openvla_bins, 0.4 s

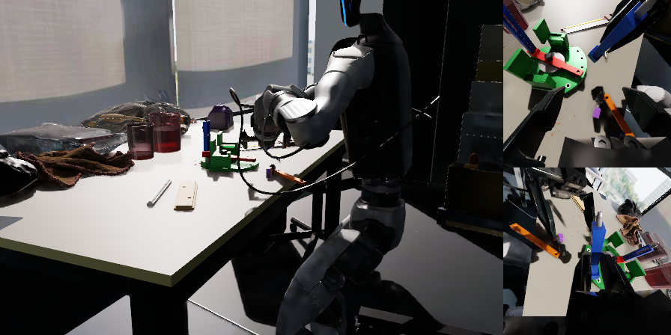R 51 -94 1192, -69 55 -46, -72 -58 38, 12. L 31 -52 1133, -2 36 93, 100 -1 2, 81. Camera 312, 0 -97 -26

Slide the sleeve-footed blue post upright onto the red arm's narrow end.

119 127 121 63 145 79 0 128 128 128 128 128 128 254
